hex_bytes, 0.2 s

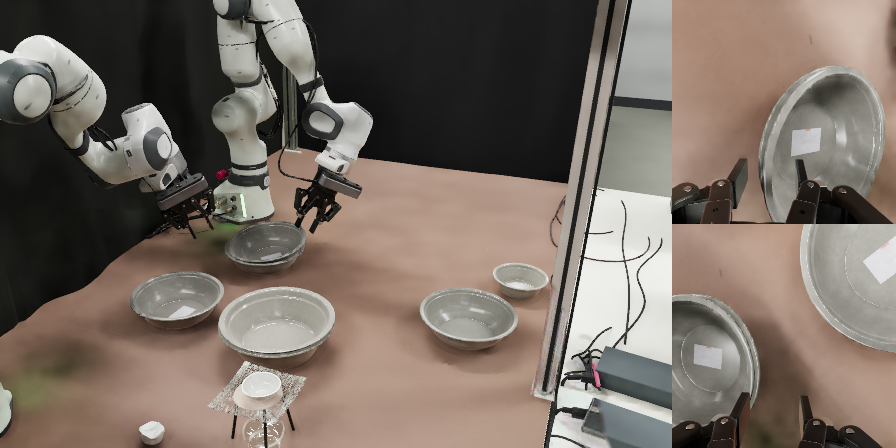R -344 716 1478, 31 94 15, -86 34 -38, 44. L -83 759 1586, -44 87 -22, -81 -49 -32, 44. Camera 860, 0 43 90, 100 0 0

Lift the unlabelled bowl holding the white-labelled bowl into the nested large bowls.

80A7F38018058027F281380A7D67C38837FC7F280B
